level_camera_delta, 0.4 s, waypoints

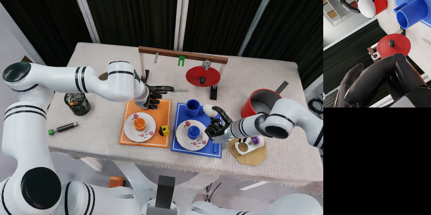R 194 690 349, -5 17 98, -1 98 -17, 43, tips -24 96 120, -41 131 137, -37 79 86, -44 88 62, -63 86 55. L 27 635 406, 88 20 44, -37 86 36, 56, tips 7 87 124, 25 134 144, 24 83 82, 40 84 70, 57 81 61. Camera 834, 0 88 47, 100 0 0

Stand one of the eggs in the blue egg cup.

R472489522516509531457t500500500i500500500l500500500 L536521498512527484507t500500499m500500500
